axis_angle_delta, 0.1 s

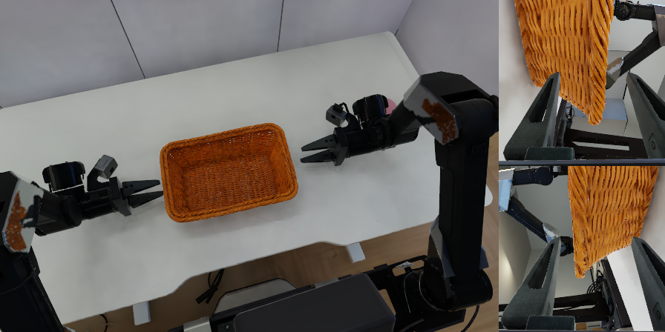R 348 -185 75, 9 99 -11, -1 -11 -99, 60. L 354 169 78, 5 -99 -11, 0 -11 99, 59. Camera 47 39 757, 41 -11 -91, -27 -96 0

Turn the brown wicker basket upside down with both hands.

right position: 0.1 0.2 -0.1; rotation: 0.56 0.21 0.80 0.5; gripper: 6.0
left position: -0.1 -0.1 -0.4; rotation: 0.05 0.95 -0.29 0.7; gripper: 6.0
